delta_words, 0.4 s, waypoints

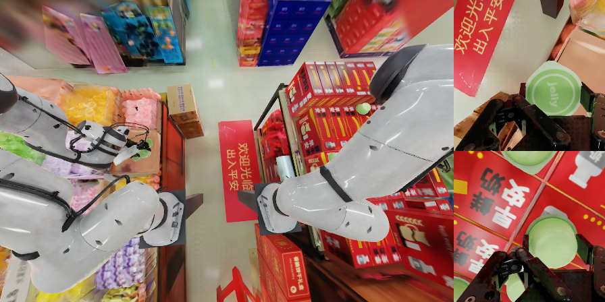R 814 682 255, 0 100 -1, -57 1 82, 63. L -479 864 209, 26 96 -8, -83 18 -53, 68. Camera 1094, 5 97 26, 100 -5 0

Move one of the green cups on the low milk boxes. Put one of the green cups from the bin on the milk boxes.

R right 1 down 4 away 1 tipaway 0 open 25 L right 52 up 23 away 17 tipnear 1 ccw 8 tipright 8 close 40
